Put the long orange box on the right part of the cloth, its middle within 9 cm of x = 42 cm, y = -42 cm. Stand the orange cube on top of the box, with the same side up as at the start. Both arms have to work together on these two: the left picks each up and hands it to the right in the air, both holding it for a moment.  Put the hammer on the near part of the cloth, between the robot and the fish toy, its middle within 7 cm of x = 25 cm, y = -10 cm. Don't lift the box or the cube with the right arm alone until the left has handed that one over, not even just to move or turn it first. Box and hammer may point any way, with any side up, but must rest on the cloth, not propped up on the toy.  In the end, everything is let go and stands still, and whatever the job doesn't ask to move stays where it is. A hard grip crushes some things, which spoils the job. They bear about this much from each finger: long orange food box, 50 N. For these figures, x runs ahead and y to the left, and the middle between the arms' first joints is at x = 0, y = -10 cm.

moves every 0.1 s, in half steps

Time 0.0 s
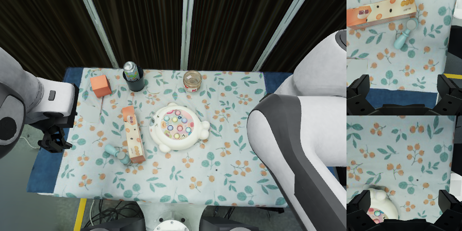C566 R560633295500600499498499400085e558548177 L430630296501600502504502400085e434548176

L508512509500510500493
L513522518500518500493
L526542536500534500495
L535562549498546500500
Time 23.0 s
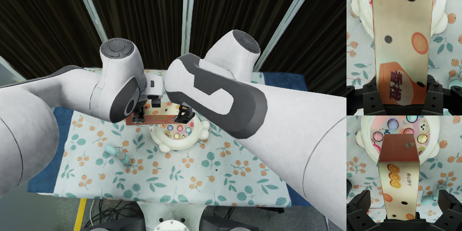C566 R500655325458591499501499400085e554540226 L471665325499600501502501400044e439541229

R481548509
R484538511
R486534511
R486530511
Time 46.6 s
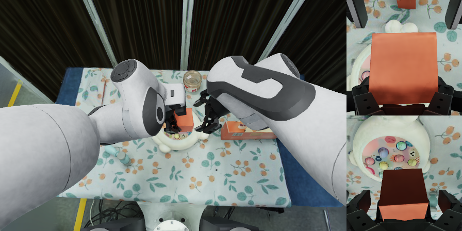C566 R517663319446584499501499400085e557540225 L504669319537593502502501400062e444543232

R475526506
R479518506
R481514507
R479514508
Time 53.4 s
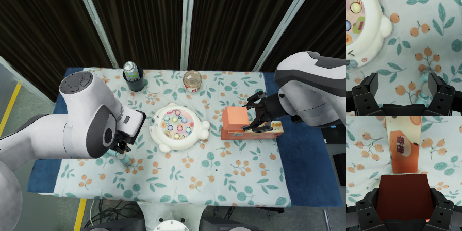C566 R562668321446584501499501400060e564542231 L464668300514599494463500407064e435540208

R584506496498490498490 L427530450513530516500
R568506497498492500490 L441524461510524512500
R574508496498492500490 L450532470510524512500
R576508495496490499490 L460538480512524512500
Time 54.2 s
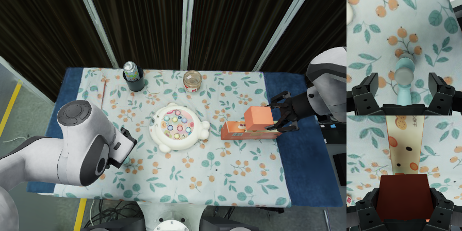C566 R582669321446584501499501400060e568544237 L453678291503600497447500415064e435540205

R523536494496490499490 L493524507505512507500
R517536495496492501490 L493520509505512505500
R518532497498492500490 L496518511505510505500
R516526499500494500490 L494516511505510505500
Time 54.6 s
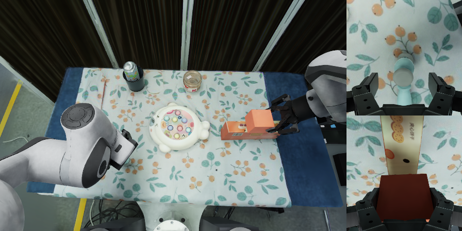C566 R584673320446584499501499400060e569545241 L452680291502600498445499416064e435540206

R512522500 L495514509505508505500
R509522503 L495510509505508503500
R507524503 L495508509505506503500
R505522505 L495506509505506503500
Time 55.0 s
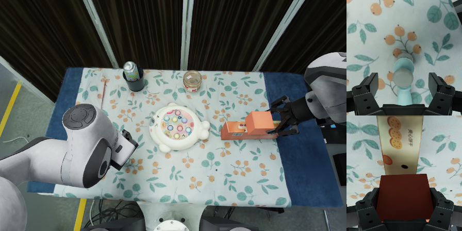C566 R585675320446584498501498400060e569546243 L452681291501600498445499417064e435540208

R505518505 L496506511505506503500
R507512507 L497506507504506501500
R507510507 L499504504
R507508507
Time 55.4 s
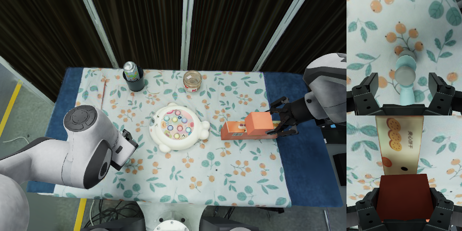C566 R585676320446584498502498400060e569546244 L452682292500600500443500418064e436540208

R507508507
R505508505
R505506503
R502504502
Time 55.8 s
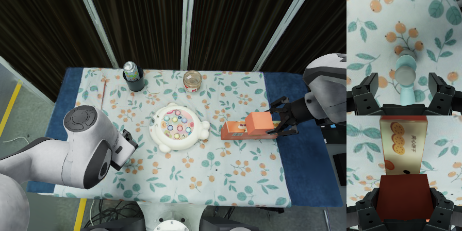C566 R586677320446584498502500400060e569546245 L452682292500600500442500418064e436540209

hold
hold
hold
hold
R498498498500500500525
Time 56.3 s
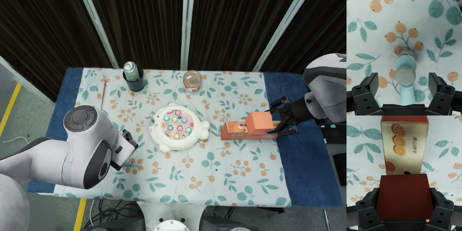C566 R586678320446584498503500400060e569547245 L452682292500600500442500418064e436540209

R498498498500500500525
R498498498500500500525
R498498498500500500519
R498498498500500500510
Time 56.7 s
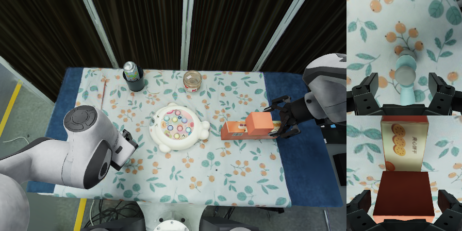C566 R586678320446584498503500400084e569546245 L452682292500600500442500418064e436540209

hold
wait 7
R510480498 L498520500498494500500
R522462500 L498540500498488500500
R536438500 L498556500498488500500
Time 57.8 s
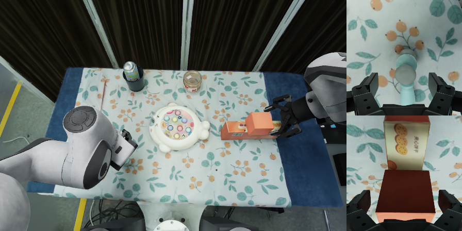C566 R587676321446584500502501400085e570546244 L451683292500600501443501418064e436540210

R546426496 L502562500498490500500
R547424492 L506560499496494501500
R539440489492500501500 L506548501496494501500
R531452489492500501500 L506544501498494502500
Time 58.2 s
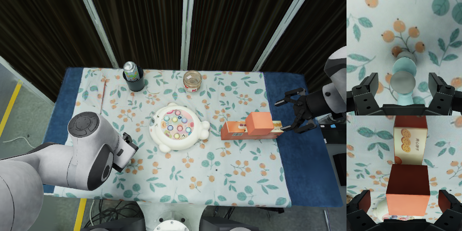C566 R593666322446584502503504400085e570545240 L451690292501600500444501417064e437540219

R524462488490500500500 L507540505
R522468488490500500500 L507538505
R520470488490500500500 L507536503
R520472488490500500500 L507532503
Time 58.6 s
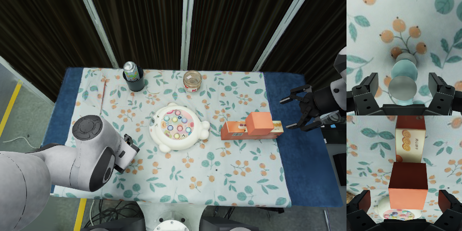C566 R595662322446584502503504400085e571544238 L451693292500600501444501417064e438540224

R518476487490500500500 L507528503
R518476487490500500500 L507528503
R518478487490500500500 L508528501
R518476487490500500500 L508528499
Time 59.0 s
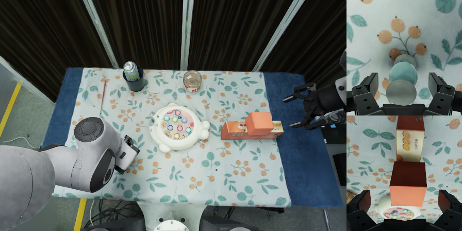C566 R597659322446584501503503400085e571544238 L451696291500600501444500417064e438541228

R514480487492500499500 L508524501
R512486488492500499500 L506520501
R508490487490500500500 L507514503
R508492485490500500500 L507512503
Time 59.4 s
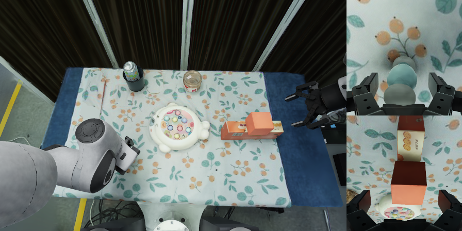C566 R597658323446584502503504400085e571544238 L451697291500600500445500417064e438541230

R508492485490500500500 L507510503
R508494487490500500500 L507510503
R507494491492500499500 L507510503
R505496495 L507508505
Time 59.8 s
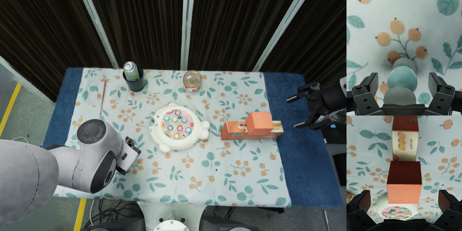C566 R598657321446584499503500400085e571544237 L451698291499600500446500416064e438542231

L505504505
L503502506
hold
R500504500
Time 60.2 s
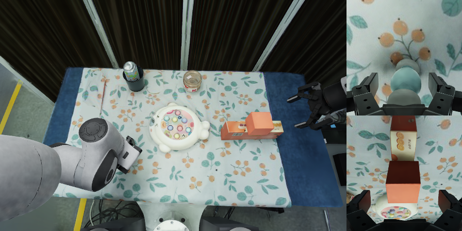C566 R598657321447584498503499400085e571544237 L452699292500600500446500416064e438542233

R500504500
R500504500
R500504500
R500504502
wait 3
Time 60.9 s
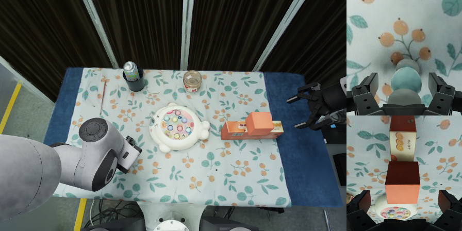C566 R599657321447584497503499400085e571544238 L452699292500600500446500416064e438542233

hold
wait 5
L498498498500500500460
L498498498500500500460
L498498498500500500460
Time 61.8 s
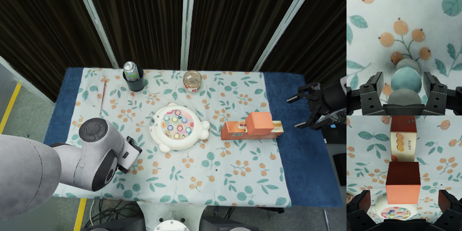C566 R599657321447584497503499400085e571544238 L452699292500600500446500416047e438542233

L498498498500500500460
L498498498500500500460
L497500496500500500466
L497500496498500500466
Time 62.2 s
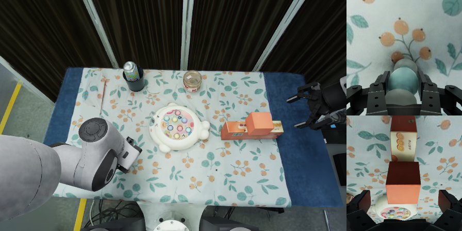C566 R598657321447584497503499400085e571544238 L452699292500600500446500416034e438542232

L497500496498500500466
hold
hold
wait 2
L500472500
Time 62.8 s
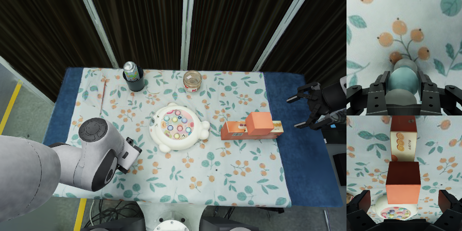C566 R598657321447584497503499400085e571544238 L451699291499600499447499415034e438542231

L502446500
L527414493
L556390484
L583408474504504499490
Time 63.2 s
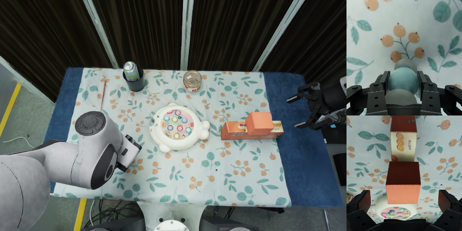C566 R599657321447584497503499400085e571544238 L454689290499600498447498415034e438540219

L598434467506504499490
L601464461
L571488466
L571500466
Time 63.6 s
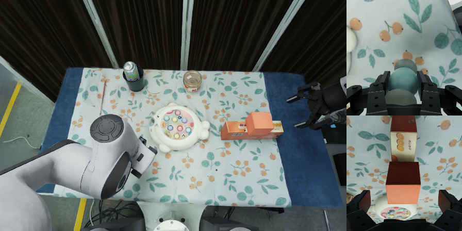C566 R599657321447584497503499400085e571544238 L467682286499600500445500417034e438540206

L576504467
L589504465
L574502471
L581502474
